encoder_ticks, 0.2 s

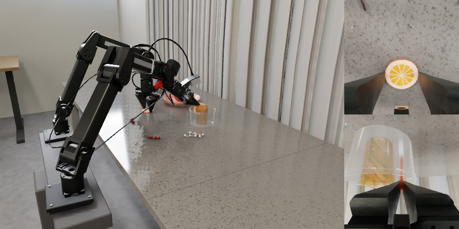R joints 35 131 112 -27 34 32, 537 17 78, 78 -13 -61, 17 99 1, 4. L joints -5 118 95 -68 1 -16, 388 227 12, 0 0 -100, -22 98 0, 54. Camera -31 -1004 457, 38 86 -34, 91 -41 0
2450,3541,3321,1743,2436,2407,4,1991,3395,3128,1277,2055,1869,54

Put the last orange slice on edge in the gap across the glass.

2450,3540,3321,1742,2434,2406,0,1991,3396,3130,1275,2055,1869,14
